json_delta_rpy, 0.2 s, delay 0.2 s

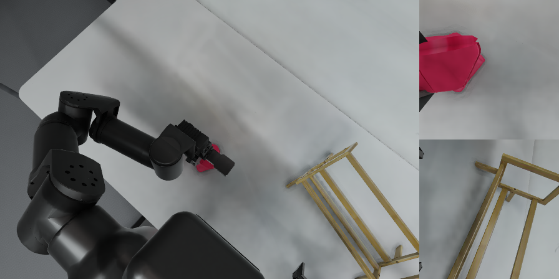R 246 -330 144, 77 22 -60, 27 -96 -1, 107. L 271 174 124, 2 -9 -100, -100 -7 -1, 40. Camera 174 48 1052, 17 15 -98, 66 -75 0

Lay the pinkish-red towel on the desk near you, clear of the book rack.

{"left": {"position": {"x": -8.4, "y": -18.1, "z": 0.7}, "rotation": {"roll": -0.3, "pitch": -0.2, "yaw": -2.4}, "grip": 0.00}}
